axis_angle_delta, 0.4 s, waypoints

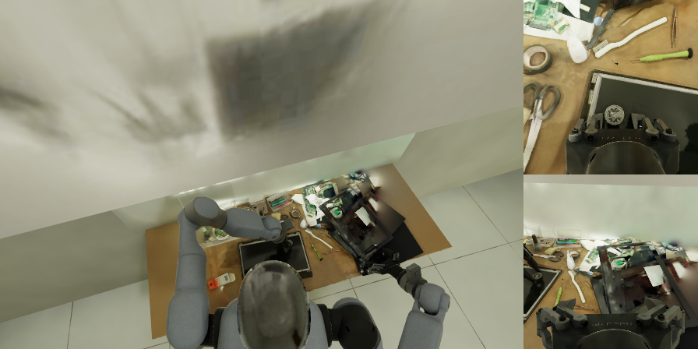R 310 -454 197, 76 32 -57, 39 -92 0, 102. L 432 -117 18, 12 -36 -93, -94 -34 1, 46. Camera -92 13 1389, 57 0 -82, -3 -100 -2

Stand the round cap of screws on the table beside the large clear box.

left position: 0.4 0.2 0.1; rotation: 0.07 -0.84 0.54 0.5; gripper: 4.6
